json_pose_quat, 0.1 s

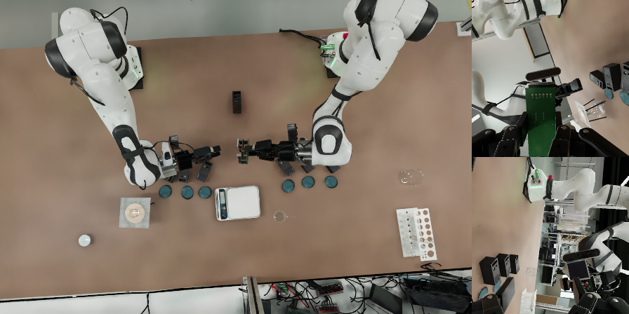R 418 -88 260, -22 97 -11, -13 8 99, 74. L 434 24 322, -10 -97 -22, 32 18 -93, 34. Camera 584 -39 1525, -11 1 -99, 7 100 0
{"right": {"position": [0.418, -0.088, 0.260], "rotation": [0.038, 0.122, -0.734, -0.667], "gripper": 0.074}, "left": {"position": [0.434, 0.024, 0.322], "rotation": [0.061, 0.158, 0.766, -0.620], "gripper": 0.034}}

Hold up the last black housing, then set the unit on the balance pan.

{"right": {"position": [0.379, -0.073, 0.241], "rotation": [0.041, 0.248, -0.734, -0.631]}, "left": {"position": [0.407, 0.029, 0.335], "rotation": [0.111, 0.269, 0.782, -0.551], "gripper": 0.000}}
